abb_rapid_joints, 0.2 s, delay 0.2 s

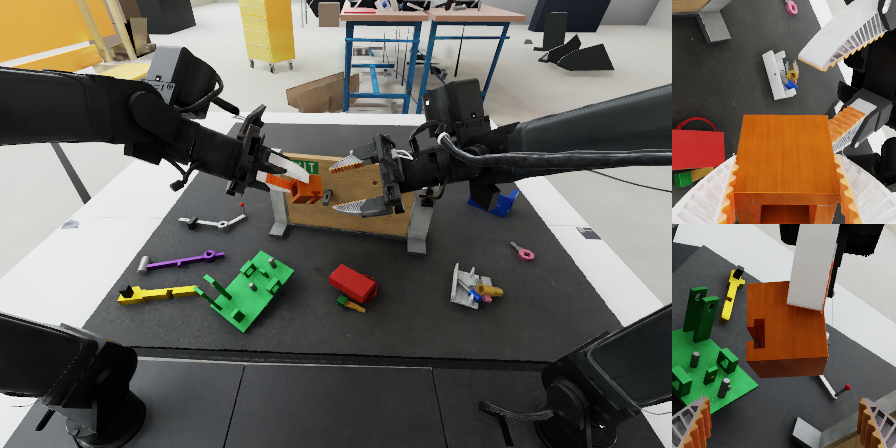R joints 30 82 48 -1 -56 -65, 264 -1 234, 7 95 -31, 82 12 55, 60. L joints -17 72 53 -29 50 -16, 259 66 246, 17 -86 -47, -47 -50 73, 36. Camera -123 -2 487, 76 2 -65, 2 -100 0
T_ROB_R: MoveAbsJ [30.4,81.6,48.0,-0.8,-55.8,-64.9], vmax, fine, tool0;
T_ROB_R: g_MoveTo 59.5;
T_ROB_L: MoveAbsJ [-16.6,71.7,53.1,-28.7,49.8,-16.1], vmax, fine, tool0;
T_ROB_L: g_MoveTo 36.0;

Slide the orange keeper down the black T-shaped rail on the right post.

T_ROB_R: MoveAbsJ [26.2,68.4,46.2,-15.7,-42.7,-49.9], vmax, fine, tool0;
T_ROB_R: g_MoveTo 60.1;
T_ROB_L: g_MoveTo 19.5;
